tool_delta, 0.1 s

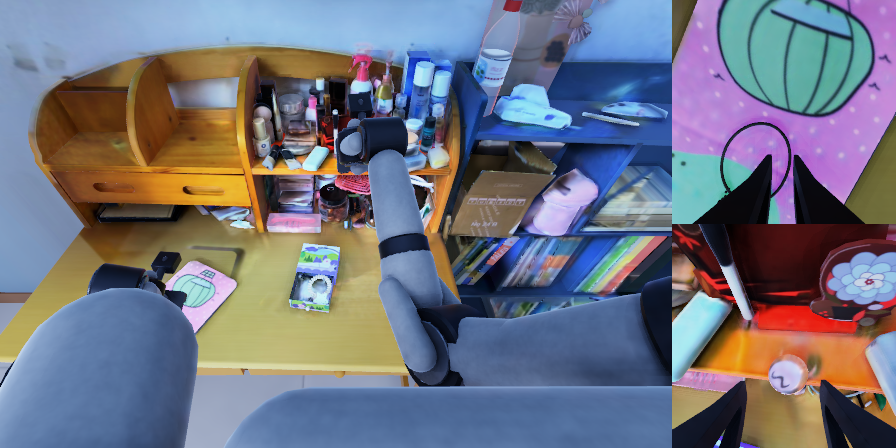R 44 410 604, -10 64 76, 99 0 13, 47. L -343 639 358, -2 94 35, 100 4 -5, 14. Base. Camera 670, 0 71 70, 100 0 0

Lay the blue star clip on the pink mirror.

R500500500500500500501 L501500500500500500501 B500500500
